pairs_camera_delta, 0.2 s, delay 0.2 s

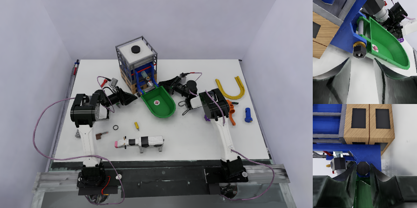R 32 -123 1152, -82 -50 27, -2 51 86, 22. L -131 -46 1088, 85 -45 29, 43 24 -87, 40. Camera 981, 2 -52 -86

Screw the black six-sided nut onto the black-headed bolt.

R: rotation rx=+0.0 ry=+0.1 rz=+0.0 grip=-22 | L: position x=-3 y=+2 z=+8 rotation rx=-19.6 ry=+10.8 rz=-5.8 grip=+1
